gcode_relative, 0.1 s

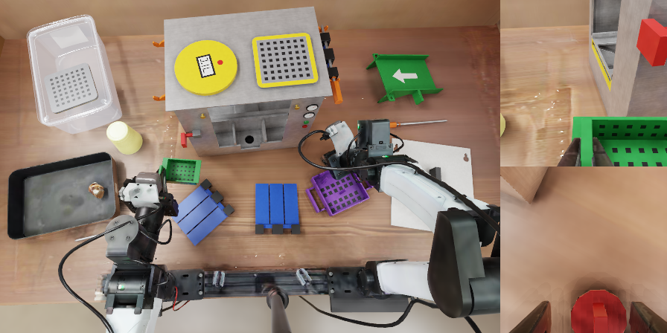R 323 -189 31, 42 27 -86, 49 -87 -3, 42. L 247 234 149, 96 -9 -26, -10 -100 0, 5. Camera 64 30 783, 30 0 -96, -2 -100 -1

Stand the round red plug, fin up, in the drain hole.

T1 G91 G1 X0.1 Y0.1 Z0.0 A-1.7 B3.2 C-0.9 S42.4
T2 G91 G1 X0.0 Y0.0 Z0.0 A0.0 B0.0 C0.0 S0.0
